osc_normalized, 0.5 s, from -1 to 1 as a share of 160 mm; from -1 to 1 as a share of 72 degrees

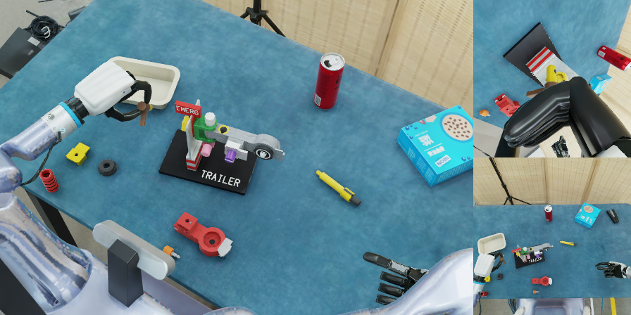R 357 -266 170, 31 95 4, 39 -8 -91, 44, tips -25 90 119, -43 123 140, -31 76 72, -48 78 65, -63 79 55. L 391 267 193, 39 -56 -74, 82 -17 55, 18, tips 8 96 110, 30 111 137, 28 79 84, 44 75 72, 59 76 62. Camera -125 -304 1135, 46 31 -83, 55 -83 0

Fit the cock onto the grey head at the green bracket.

[0.000, 0.000, 0.000, 0.000, 0.000, 0.000, 0.05, 0.000, 0.000, 0.000, 0.000, 0.000, 0.000, 0.000, 0.000, 0.000, 0.000, 0.000, 0.000, 0.000, 0.000, 0.000, 0.353, -0.321, 0.455, -0.063, 0.130, -0.079, 1.00, 0.000, 0.000, 0.000, 0.000, 0.000, 0.000, 0.000, 0.000, 0.000, 0.000, 0.000, 0.000, 0.000, 0.000, 0.000]
